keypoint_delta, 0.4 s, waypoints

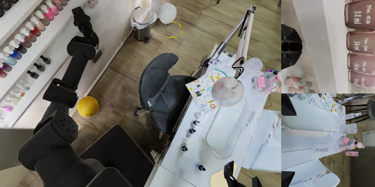R 462 767 -147, 47 56 68, 82 0 -57, 108. L -375 791 699, -46 20 86, 88 0 47, 20. Camera 977, 0 97 24, 100 0 0

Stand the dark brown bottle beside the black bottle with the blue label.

L501487497483500491519500511
